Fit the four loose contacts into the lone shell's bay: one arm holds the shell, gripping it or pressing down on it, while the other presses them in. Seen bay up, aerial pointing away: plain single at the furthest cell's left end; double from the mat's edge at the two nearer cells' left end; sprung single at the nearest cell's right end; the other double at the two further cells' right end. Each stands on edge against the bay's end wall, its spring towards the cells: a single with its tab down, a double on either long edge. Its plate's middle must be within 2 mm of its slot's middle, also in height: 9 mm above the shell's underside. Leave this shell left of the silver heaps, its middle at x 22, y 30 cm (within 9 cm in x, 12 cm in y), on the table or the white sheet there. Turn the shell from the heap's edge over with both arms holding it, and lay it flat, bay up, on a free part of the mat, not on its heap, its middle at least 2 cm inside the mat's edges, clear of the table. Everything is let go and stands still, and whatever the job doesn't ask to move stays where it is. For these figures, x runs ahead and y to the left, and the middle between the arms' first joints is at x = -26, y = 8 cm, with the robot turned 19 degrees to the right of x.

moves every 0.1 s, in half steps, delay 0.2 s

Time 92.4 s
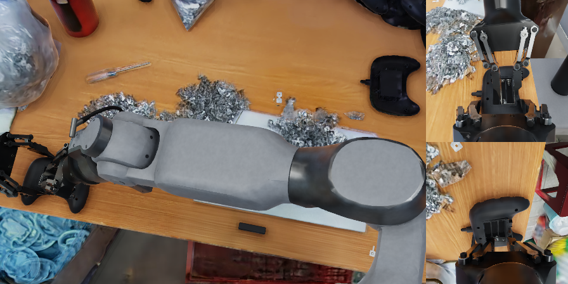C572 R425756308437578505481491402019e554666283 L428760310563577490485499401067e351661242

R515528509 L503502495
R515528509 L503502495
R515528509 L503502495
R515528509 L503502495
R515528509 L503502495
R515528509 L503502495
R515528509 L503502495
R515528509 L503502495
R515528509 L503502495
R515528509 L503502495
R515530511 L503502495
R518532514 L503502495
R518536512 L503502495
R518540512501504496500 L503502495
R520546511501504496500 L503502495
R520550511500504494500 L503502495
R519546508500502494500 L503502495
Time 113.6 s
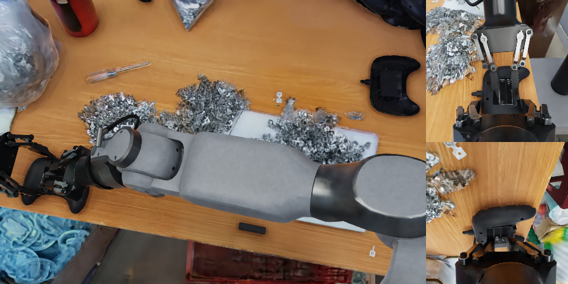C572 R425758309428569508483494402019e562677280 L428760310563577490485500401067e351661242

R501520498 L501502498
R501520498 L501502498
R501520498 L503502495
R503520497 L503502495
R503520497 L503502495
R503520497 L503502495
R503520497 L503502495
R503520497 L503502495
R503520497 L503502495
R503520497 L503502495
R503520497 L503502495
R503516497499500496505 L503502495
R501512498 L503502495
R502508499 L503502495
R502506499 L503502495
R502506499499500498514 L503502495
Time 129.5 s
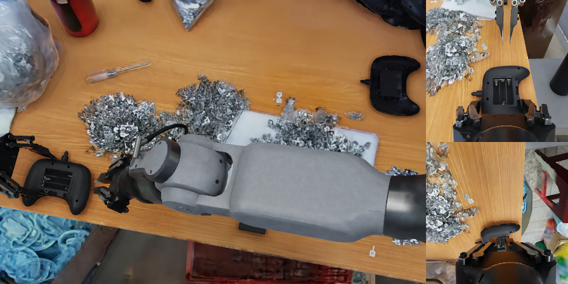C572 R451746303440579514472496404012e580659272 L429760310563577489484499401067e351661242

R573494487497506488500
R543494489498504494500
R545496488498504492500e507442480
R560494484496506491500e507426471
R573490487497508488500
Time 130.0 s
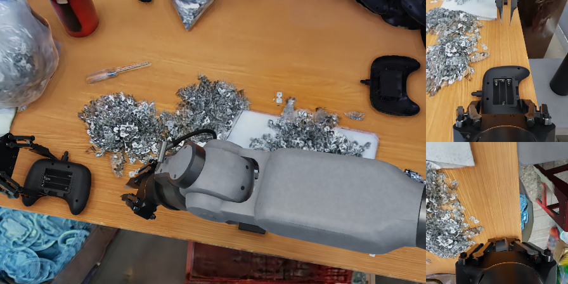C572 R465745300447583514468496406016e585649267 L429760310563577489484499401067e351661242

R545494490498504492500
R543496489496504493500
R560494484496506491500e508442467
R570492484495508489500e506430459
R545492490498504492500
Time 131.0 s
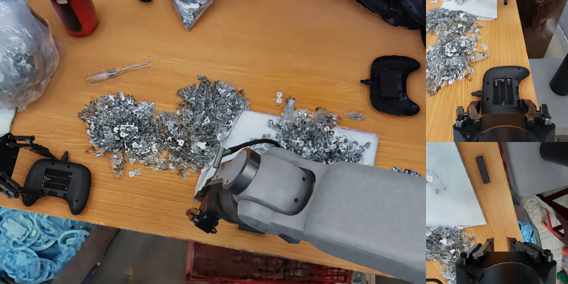C572 R494744293463592513456495410021e591626252 L429760310563577489484499401067e351661242

R561502486496506493500e500462467
R572502483496508491500e494452462
R546498492498504492500
R543504489497502495500
R561506486496504493500e495470472
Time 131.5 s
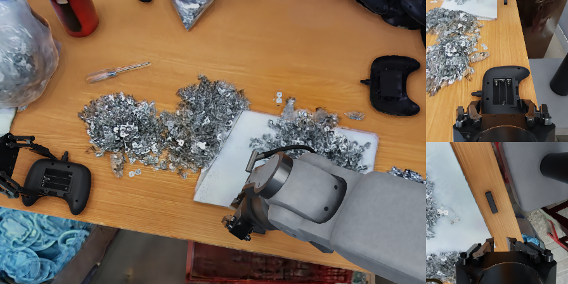C572 R509744290470595512451495413022e591617244 L429760310563577489484499401067e351661242

R572508483496508491500e490462468
R545504490498504494500
R543506491498504494500
R559506487496504493500e488472478
R570508484496506491500e483466475
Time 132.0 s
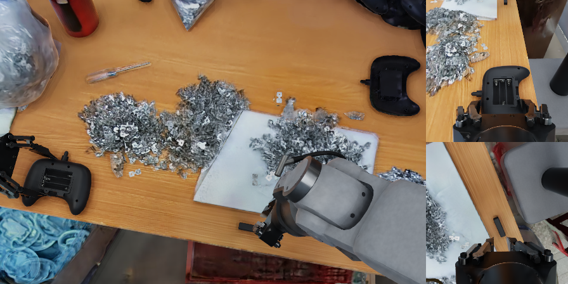C572 R522746287476597510447496415022e591612238 L429760310563577489484499401067e351661242

R546504492498504494500
R543506489498504494500
R559506487496504493500e487478483
R570508484496506491500e481474484
R546504494498504494500
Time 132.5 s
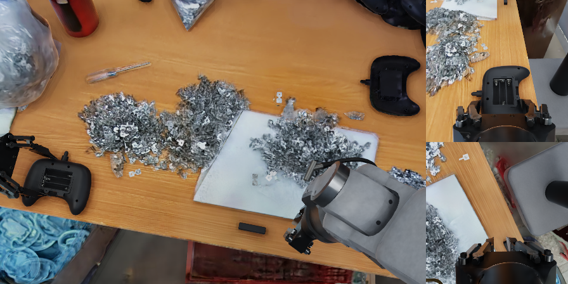C572 R536748284483598507444496418022e590607234 L429760310563577489484499401067e351661242

R543504491499504496500
R559506489498506492500e487484489
R571508486496508491500e481480492
R546504494497504495500
R546504494498504494500
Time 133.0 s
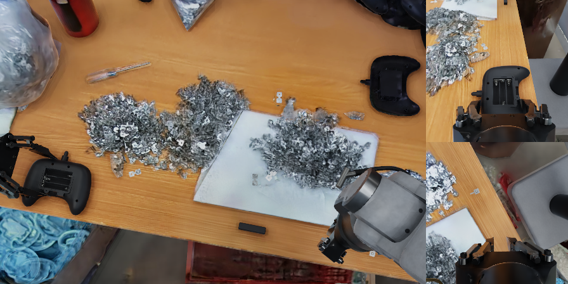C572 R551750280490599505439498420022e587604231 L429760310563577489484499401067e351661242

R553506490498504494500
R555506490497506495500
R546504494498504494500e493494498
R527500499e492492500
R518506497499502498500
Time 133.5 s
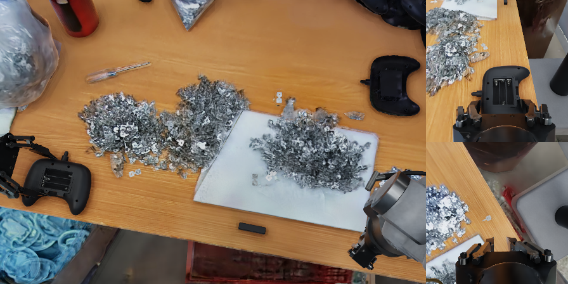C572 R564752277495600502436499423022e587603229 L429760310563577489484499401067e351661242

R518512499
R520514497499502498500
R516512498
R514510498499500498500
R514508498
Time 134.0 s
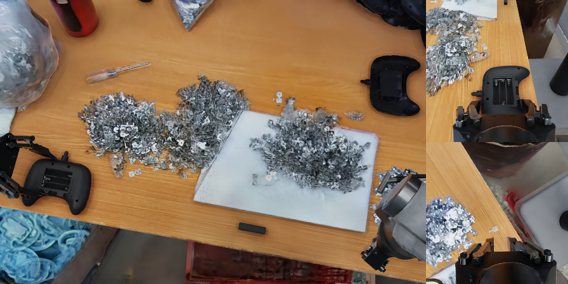C572 R569755276498600502435500424022e587603230 L429760310563577489484499401067e351661242

R512508499499502498500
R512510499
R510508497
R504502499500544500500
R501500502500586500500
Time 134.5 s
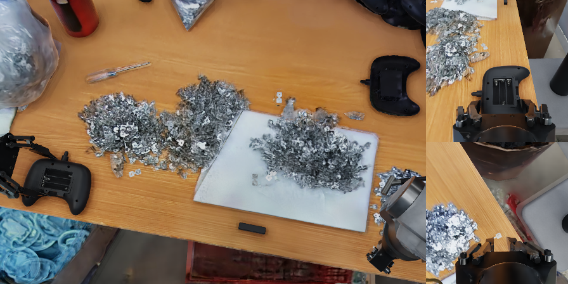C572 R572757276499600501434500425022e588604231 L429760310563577489484499401067e351661242

R499500502500596500500
R501500502500596500500
R502500499500596500500
R504500501499596498500
R504498501499554498500
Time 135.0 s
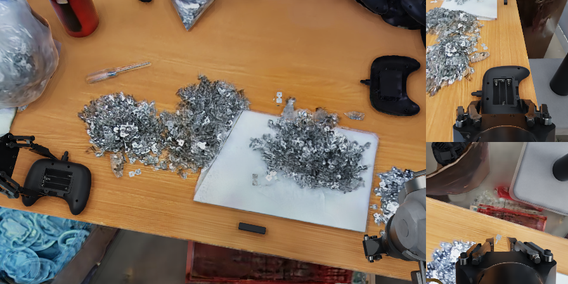C572 R572757276499600501400499495022e590606230 L429760310563577489484499401067e351661242

R506500500500510500500e511504493
R504500501e516508490
R501498504
R499498504
R501498504
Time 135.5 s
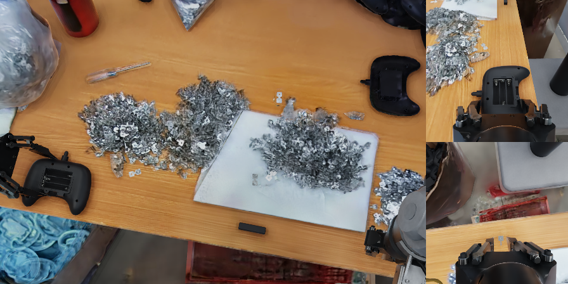C572 R573757275500600500404500527022e589605231 L429760310563577489484499401067e351661242

R501498504
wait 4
R501508502501500498496
R499514502
R497518497
R497516497e523522502
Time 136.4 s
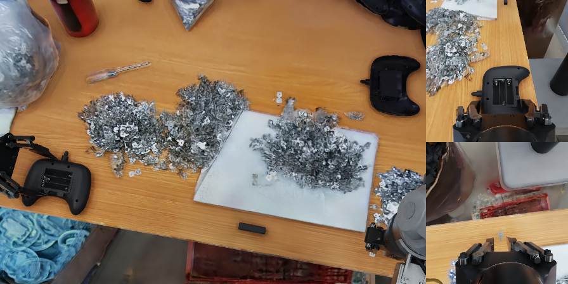C572 R573758277501600502404500527020e589606231 L429760310563577489484499401067e351661242

R498514499e528524495
R498512499
R499510496
R499510498
R499508498
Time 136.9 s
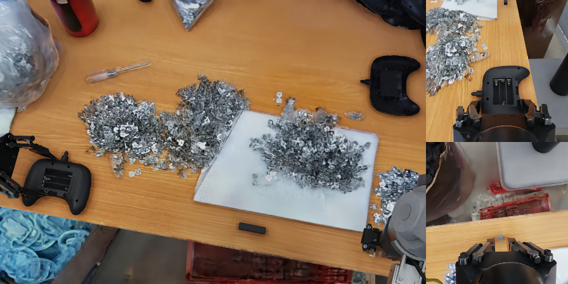C572 R573761277501600501404500527018e593609232 L429760310563577489484499401067e351661242

R499508496e512512499
R501508496e512510499
R499508496
R501508496
R501508496
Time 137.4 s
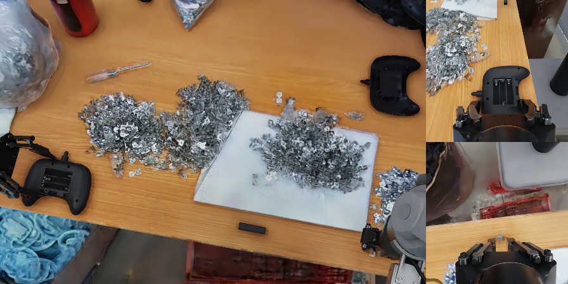C572 R572761277501600501404500527017e594610231 L429760310563577489484499401067e351661242

R501508496
R501508496
R501508496
R501508496
R501508496
R501508496
R501508496
R501508496498502501495
R501508496498502501495
R501508496500502500495
R503506495500500500495
R505506495498500501495
R504506493498502499495
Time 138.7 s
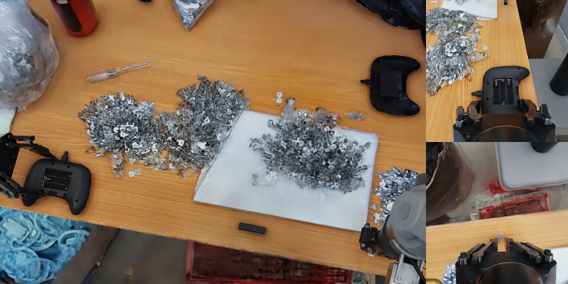C572 R572761277500600502404500527010e594610231 L429760310563577489484499401067e351661242

R505506495498502499495
R504504493499500498495
R504504493500500500495
R505504495500500500507
R504504493
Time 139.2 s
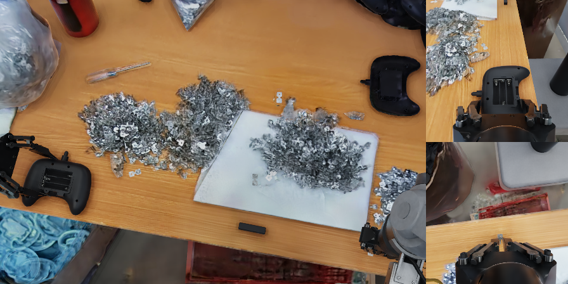C572 R572761277500600502404500527007e594610232 L429760310563577489484499401067e351661242

R504506493
R504506493
R502504493
R502504493
R504504493
R505504495
R505504495
R504506493
R504506493
R504504493
R502504493
R501496496
R500488500
R498490501498462499500
R497496503500422500500
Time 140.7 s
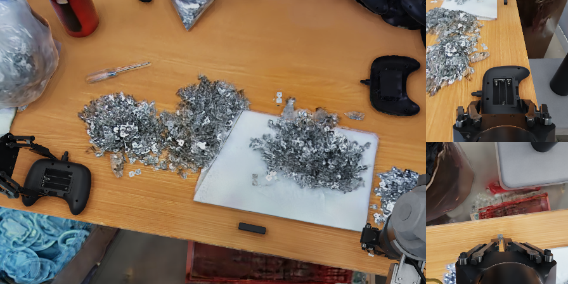C572 R572761277500600501404500528007e594611231 L429760310563577489484499401067e351661242

R494500502501414502500e525518485
R495500495498416501500
R493500496498414501500
R493500496499414502500
R492500494498414501500e460470527
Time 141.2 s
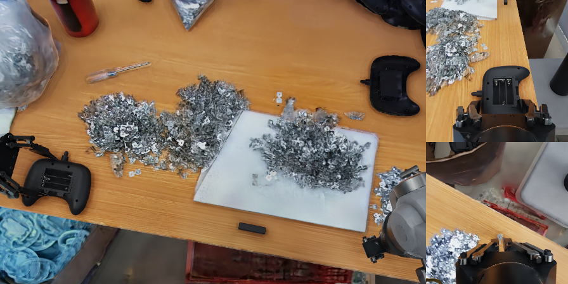C572 R573760278501600502409502458007e597612229 L429760310563577489484499401067e351661242

R495500495498414501500e445460535
R500498492498412499500
R502500493498414499500
R498502494498452499500
R498508494498490501500e512510499
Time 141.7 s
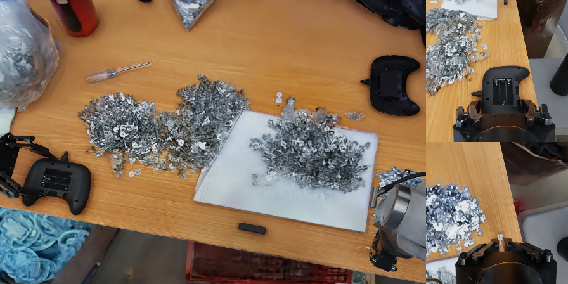C572 R572760278500600502470501405007e591608233 L429760310563577489484499401067e351661242

R498508494498500501514e517514495
R497502497498500501513
R498500499500500500509
R498502494
R498502494
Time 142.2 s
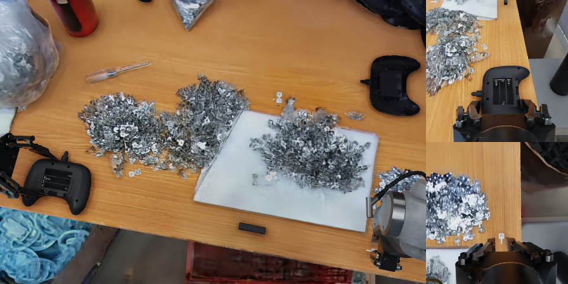C572 R573761278500600501482501402018e591608234 L429760310563577489484499401067e351661242

R498502494
R498502494
R498488494
R498476494
R497482497500544500500
R497494497500588500500
R495500497499600502500
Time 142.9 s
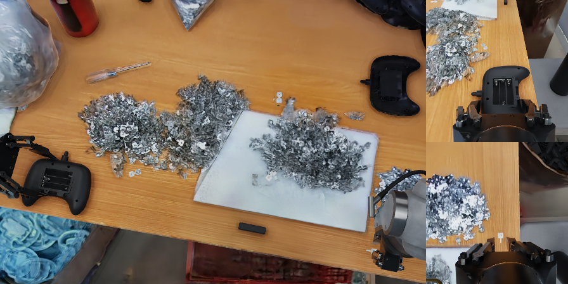C572 R573758278500600501475501403019e591608231 L429760310563577489484499401067e351661242

R493500498501600502500
R498500499501600502500e498498501
R495500497499600502500e468474519
R506498498499606498500
R506498500499610498500
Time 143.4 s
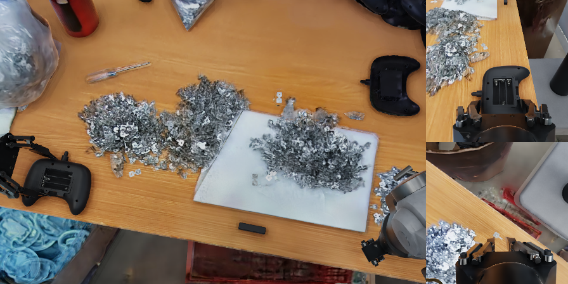C572 R571758277499600501408499462019e597611228 L429760310563577489484499401067e351661242

R503498497499614498500
R503498497499614498500
R503498497500610500500e521512484
R501498496498604501500e540526473
R493498498501602502500
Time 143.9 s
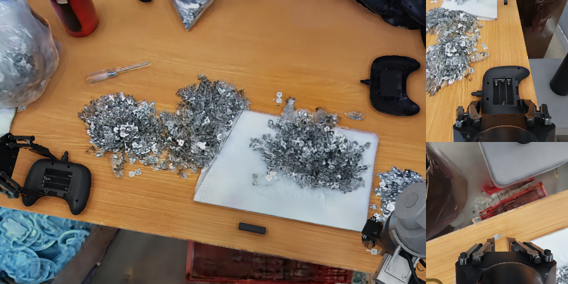C572 R572758277501600501418500558019e591607231 L429760310563577489484499401067e351661242

R494498502502600501500
R495500497501600502500e542536472
R496498501501600502500e546542470
R494500500500556516500
R496500501506510530500
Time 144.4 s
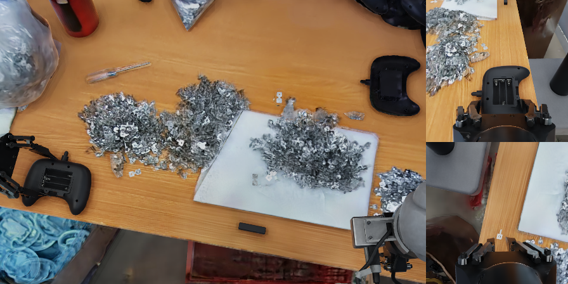C572 R573758277501600500503500600019e601614223 L429760310563577489484499401067e351661242

R507500504507502533500
R507498504507502533500
R512498505509502533500e548572421
R509498504509502533500e548584421
R506498507509502535500
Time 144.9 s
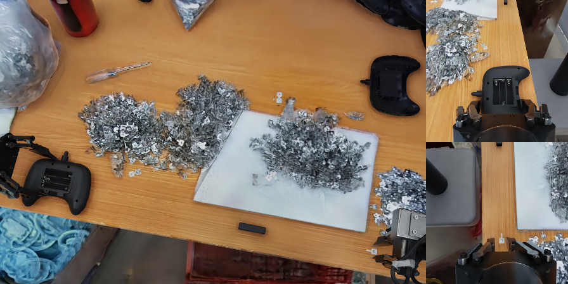C572 R572758276474597504517501599019e612625209 L429760310563577489484499401067e351661242

R508498506509500535500
R512500505507502533500
R512498505507502533500e521588455
R509500504507502533500e517590461
R510500506507502533500
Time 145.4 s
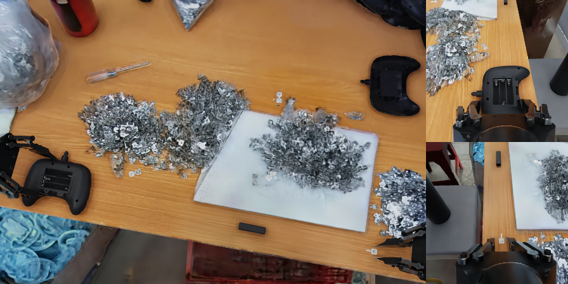C572 R572757276445583509517500599019e620643196 L429760310563577489484499401067e351661242

R509500504505502517500
R509506502
hold
R499498502
hold
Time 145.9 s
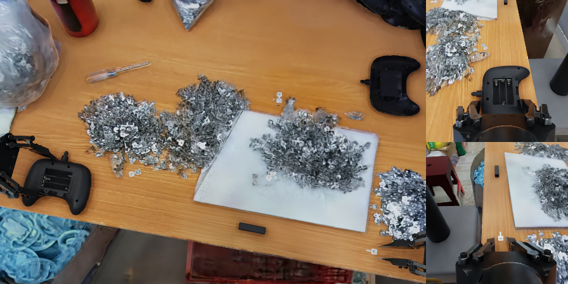C572 R574758277431572513518500598019e622654192 L429760310563577489484499401067e351661242

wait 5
R496506501
R496510501
R498514499
R498512501
R500512500
R500510500
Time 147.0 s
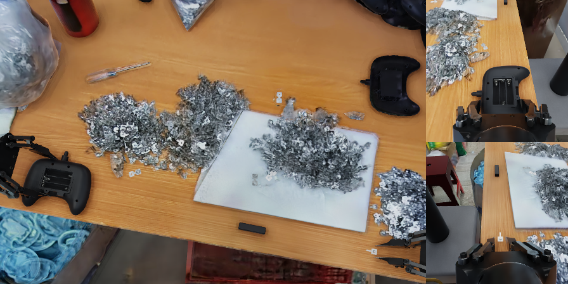C572 R573759277431571513517499598019e622653194 L429760310563577489484499401067e351661242

R502508499
R503506497
R503506497
R505506497
R505506497
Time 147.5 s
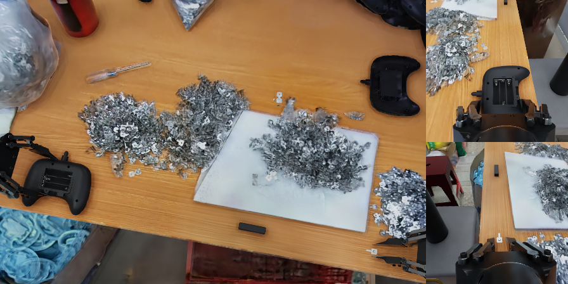C572 R572760278431571513517499599019e622652196 L429760310563577489484499401067e351661242

R505506495
R503506497
R503506497
R503506497
R503506497
R503506497
R505506497
R505506497
R505506495498498501500
R507504494498496501500
R507506496498496499495
R507506496498498499495
R505504495498500499494
R505504495498500499494
R502504493498500499495
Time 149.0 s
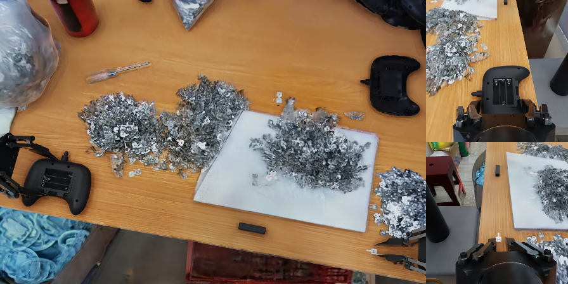C572 R573760278430571512515499599014e621651199 L429760310563577489484499401067e351661242

R502504493498500499495
R500504494498500501495
R500504494498500501495
R500502494500500500495
R500502494500500500495
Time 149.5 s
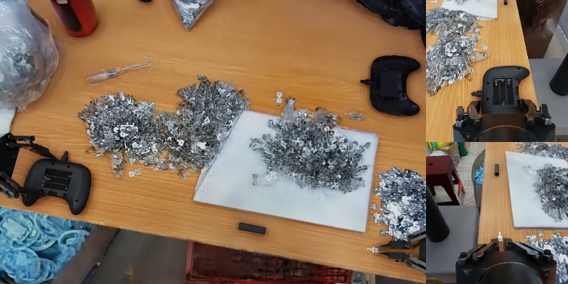C572 R573760278430571512516499599007e621651199 L429760310563577489484499401067e351661242

R501502496498498499507
R501504496
R499504496
R499502496
R499502496
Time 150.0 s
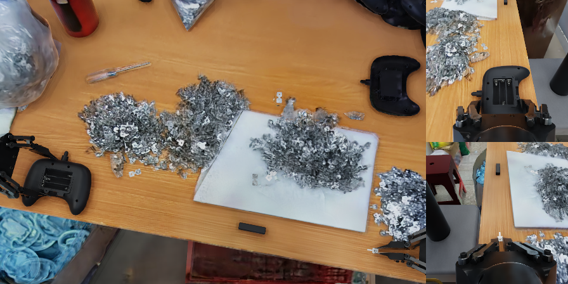C572 R573760278431571511515499599007e621651199 L429760310563577489484499401067e351661242

R501504498
R501504498
R499502496
R499502496
R501504498
R501504498
R499502496
R499502496
R501504498
R501504498
R484478502
R469452508
R446450522505506503500e503518462
R432466532507510502500e503520470
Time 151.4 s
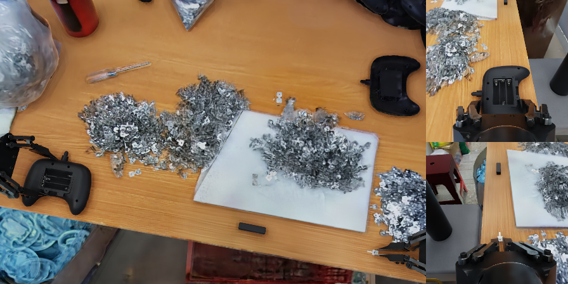C572 R572759277431572510516502599007e621651198 L429760310563577489484499401067e351661242

R428478527504510501500
R429476531504508501500
R427478529504508501500
R428482525504508501500e501498512
R426484523504508501500e500498515
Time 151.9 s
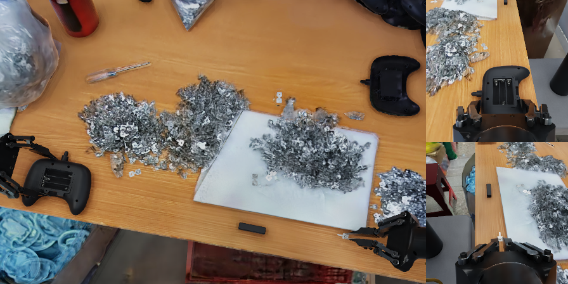C572 R557753284433572518525499597007e622652194 L429760310563577489484499401067e351661242

R426482525502510501500
R427482523502508501500
R427484523504508501500
R427486523502508501500
R429484521502508501500
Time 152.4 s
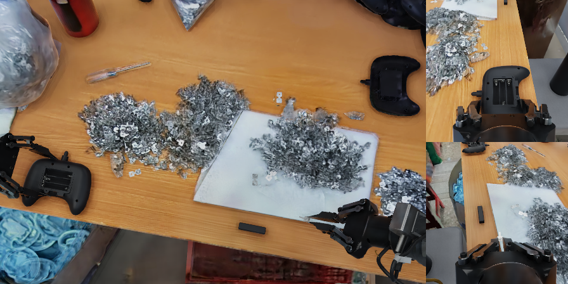C572 R541750291436572526534497594007e621649200 L429760310563577489484499401067e351661242

R429484522502508499500e496498540
R425484522502508499500e493500545
R427482523502508501500
R428484519502508501500
R427486523504510501500
